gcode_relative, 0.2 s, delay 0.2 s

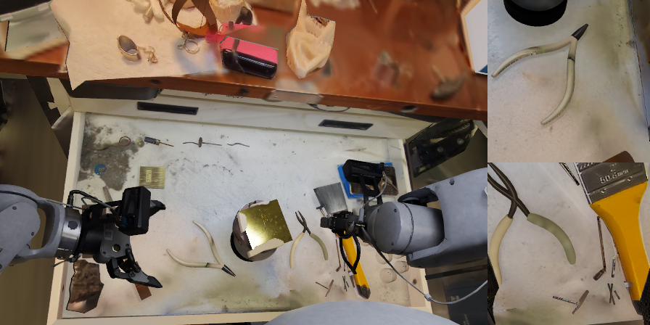R 286 -194 92, 22 -3 -97, -8 -100 2, 89. L 229 171 130, -5 -93 -36, -99 -2 17, 121. Camera 136 207 854, 33 -23 -92, -1 -97 24

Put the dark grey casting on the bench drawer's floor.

T1 G91 G1 X14.5 Y-12.6 Z2.1 A-1.5 B-4.1 C-6.2 S88.5
